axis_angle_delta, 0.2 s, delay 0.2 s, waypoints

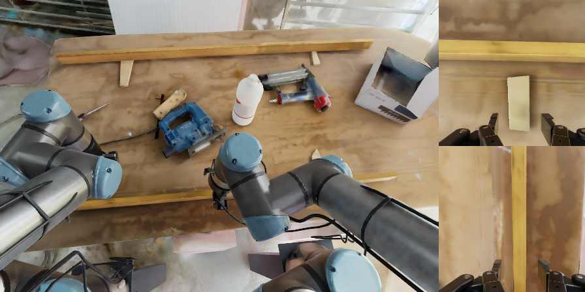R 243 -34 62, 0 14 -99, -100 1 0, 50. L 337 304 45, -12 0 -99, -2 100 0, 57. Camera 78 1 768, 40 -8 -91, -10 -99 5

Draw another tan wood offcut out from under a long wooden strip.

right position: 1.4 -9.0 8.5; rotation: -0.12 0.13 -0.98 22.2; gripper: 5.8
left position: -2.0 -7.8 10.2; rotation: -0.14 -0.14 -0.98 21.9; gripper: 5.7
